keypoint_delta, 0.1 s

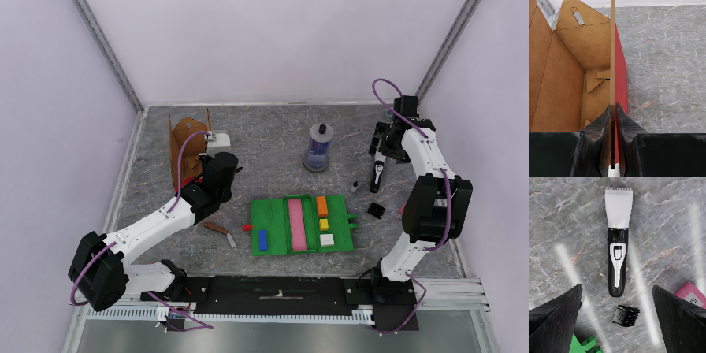R 367 842 550, 16 89 42, 94 -1 -34, 74. L -184 755 497, -23 28 93, 96 20 18, 2. Camera 970, -3 87 50, 100 4 0

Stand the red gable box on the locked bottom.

R500500500496500501504500498 L511503504502505499480489495
